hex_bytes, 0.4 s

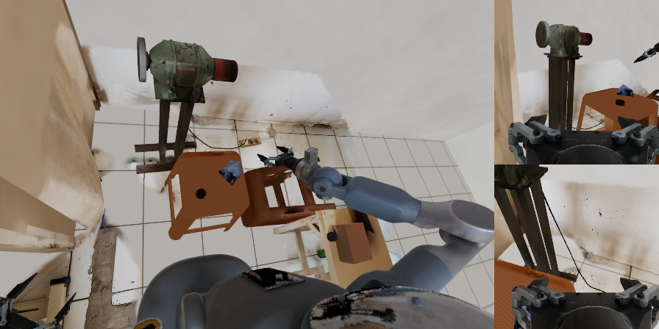R 366 763 444, -40 66 64, 86 2 52, 103. L -224 763 -34, 42 20 89, 91 -3 -42, 103. Camera 1398, 31 86 41, 94 -34 0

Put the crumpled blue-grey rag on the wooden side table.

72A57C98651A715C180007668355FC7DD75185C000
